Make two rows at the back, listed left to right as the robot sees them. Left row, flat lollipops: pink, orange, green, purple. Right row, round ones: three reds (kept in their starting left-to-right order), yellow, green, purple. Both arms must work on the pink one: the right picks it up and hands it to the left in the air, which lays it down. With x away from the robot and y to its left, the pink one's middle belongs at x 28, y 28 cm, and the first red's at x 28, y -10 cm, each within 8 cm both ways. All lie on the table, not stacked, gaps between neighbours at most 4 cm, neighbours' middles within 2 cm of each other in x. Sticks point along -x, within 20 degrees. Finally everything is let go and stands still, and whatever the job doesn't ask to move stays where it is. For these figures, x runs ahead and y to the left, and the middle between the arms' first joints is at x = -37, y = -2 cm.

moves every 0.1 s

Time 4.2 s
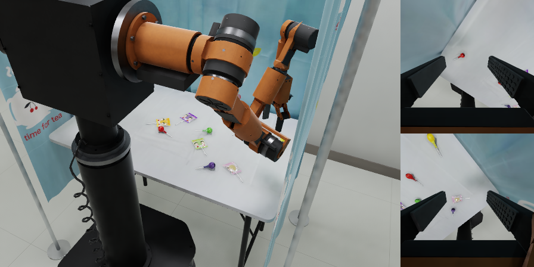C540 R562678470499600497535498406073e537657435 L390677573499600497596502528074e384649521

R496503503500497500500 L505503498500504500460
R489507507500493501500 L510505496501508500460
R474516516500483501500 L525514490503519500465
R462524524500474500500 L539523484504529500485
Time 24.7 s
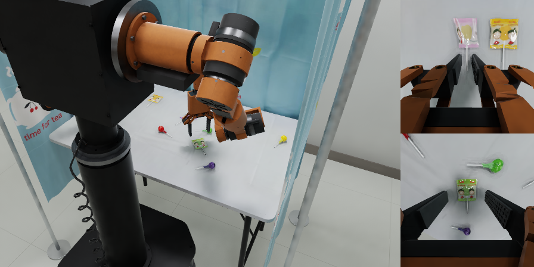C540 R501719512500600500594500533068e522659441 L424729592517592534590500457019e357664509

R500507499
R501516499
R501523499
R500523499
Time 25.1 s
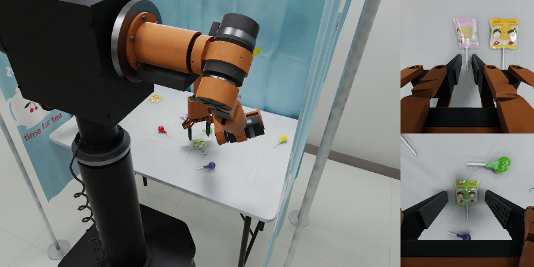C540 R501726512500600501594500534068e521660439 L424729592517592534590500457019e357664509

R500522499
R500515500
R500508500
R500503500500500500472
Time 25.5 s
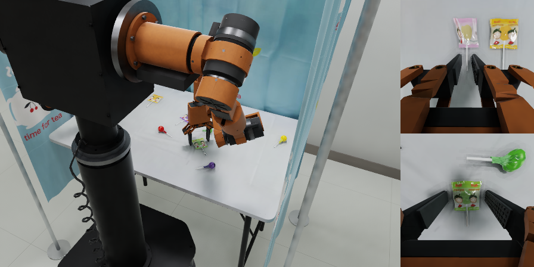C540 R501732512500600501594500534064e521661438 L424729592517592534590500457019e357664509

R501500500500500500472
R500500500500500500480
R500500500500500500489
R500500500500500500489
R500500500500500500489
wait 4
R500493500 L500492500
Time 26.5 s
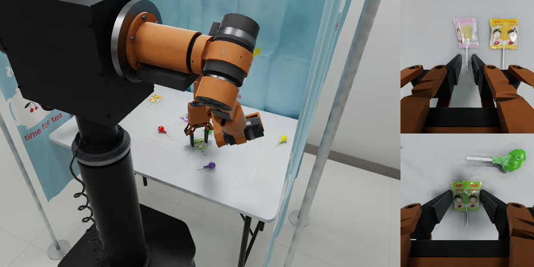C540 R501732512500600500594500534052e521660438 L424729592517592534590500457019e357664509

R500487500 L500485500
R500475500 L501476499
R500464501 L502468497500501500500
R497474505500509500490 L513476482500507500515
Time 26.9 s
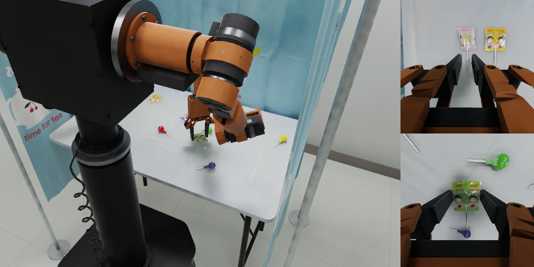C540 R501722511500600500595500531052e521659440 L425718590517592534589500455022e358664510

R495488507499518500490 L523487468499513500515
R492492509498525500490 L530489456499516500510
R490493512498530500490 L533488450500518500500
R489493513498530500490 L534488448500519500500
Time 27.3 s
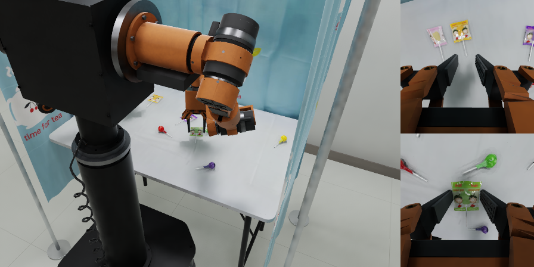C540 R498718515500600497600500490052e514656445 L438712571525593528575500434033e360665507

R489493512497531501490 L534488448499519501500
R489493513498531501490 L535488448499519501500
R489493513498531501490 L535487448500519500500
R489493513498531501490 L535487448500519500500
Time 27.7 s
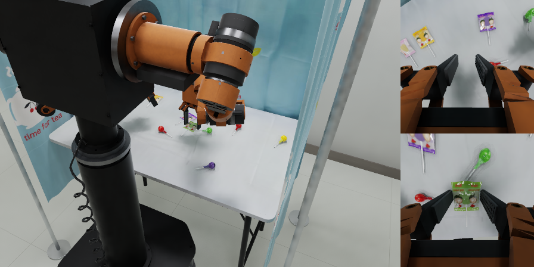C540 R494715520496600494582500443052e507651451 L453707548531593519553500415033e366665504

R489493513498531502490 L535487448499519501500
R489493513499531502490 L534488451499519501500
R489493513499531502490e497492508 L532488454500518500500
R490494512499529502490e500493507 L521492469500511500500
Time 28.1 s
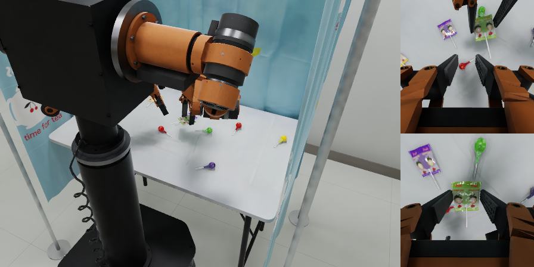C540 R489712526491599495545500411052e503647455 L467702527534593509528499404033e374664503

R492494512499526502490 L511496484500505500500
R494497507500517501490 L504498494
R497498504500508501490
R499499501500504501490e506500501
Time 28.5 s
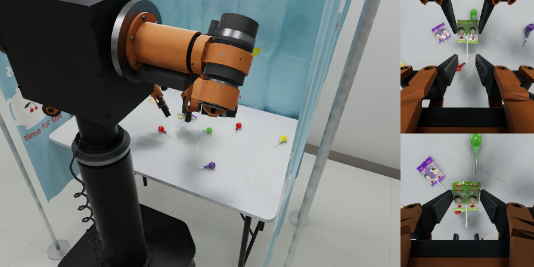C540 R487711529488599497524500403052e502645456 L469701525534593508526499403033e376664502

Re506501501
hold
hold
hold
